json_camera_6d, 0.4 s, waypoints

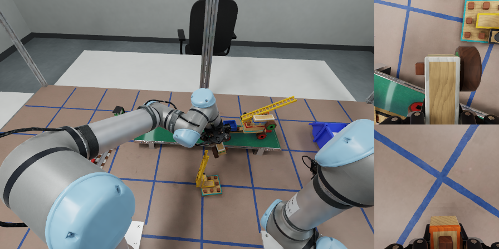R 613 265 914, -2 67 74, -49 -65 58, 32. L 139 73 872, 29 53 80, -94 33 12, 32. Camera 897, 1 -67 -74
{"right": {"position": [0.613, 0.265, 0.914], "rotation": [-0.874, 0.349, -0.338, -0.486, -0.650, 0.584], "gripper": 0.032}, "left": {"position": [0.139, 0.073, 0.872], "rotation": [0.204, 0.781, -0.590, -0.936, 0.332, 0.117], "gripper": 0.032}}

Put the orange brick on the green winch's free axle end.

{"right": {"position": [0.447, 0.215, 0.929], "rotation": [-0.736, 0.083, -0.672, -0.466, -0.782, 0.413], "gripper": 0.000}, "left": {"position": [0.139, 0.073, 0.872], "rotation": [0.204, 0.782, -0.589, -0.936, 0.333, 0.118], "gripper": 0.000}}
